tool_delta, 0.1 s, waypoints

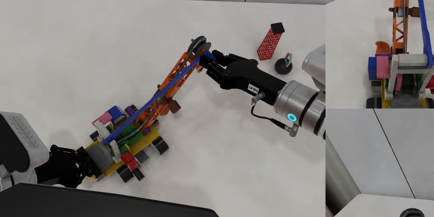R 86 525 305, -70 31 64, 70 43 57, 24. L -150 659 157, 48 79 38, 63 -2 -77, 12. Camera 756, 0 93 38, 100 0 0

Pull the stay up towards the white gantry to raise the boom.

R493521467500499500503 L500500500501500501488
